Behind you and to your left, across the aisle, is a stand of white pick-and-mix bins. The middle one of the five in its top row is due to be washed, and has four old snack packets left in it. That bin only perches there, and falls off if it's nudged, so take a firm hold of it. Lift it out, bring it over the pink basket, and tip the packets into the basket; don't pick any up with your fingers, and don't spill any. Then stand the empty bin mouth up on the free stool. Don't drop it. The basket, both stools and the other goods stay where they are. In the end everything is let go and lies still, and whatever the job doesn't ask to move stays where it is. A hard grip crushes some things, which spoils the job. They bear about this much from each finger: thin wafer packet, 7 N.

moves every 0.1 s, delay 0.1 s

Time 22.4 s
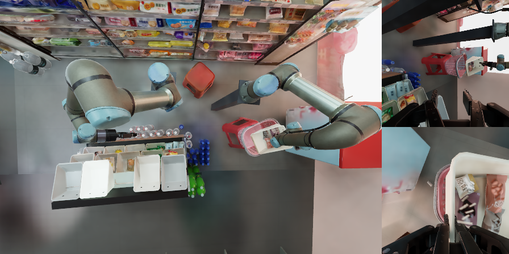C594 R729812223530594514414533461008 L424758231582557498557418498048

R517492508510500478493
R505495504511500479493
R500496502511500479493
R491499498511500479493
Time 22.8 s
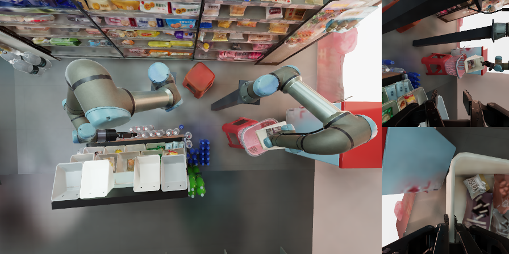C594 R733810225555580525427560467007 L424758231582557498557418498048

R487500496511500478493
R481501493510500479493
R478502491510500479493
R474502489509501480493
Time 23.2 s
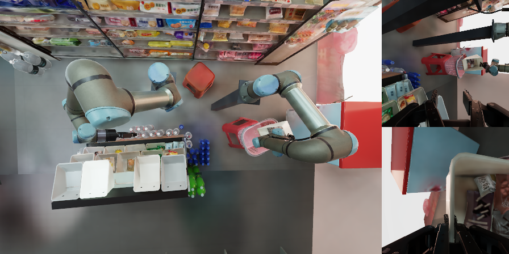C594 R727810222574559534447581475007 L424758231582557498557418498048

R473503488510501481493
R473503487509501483493
R473504487508500484493
R474504489507500485493
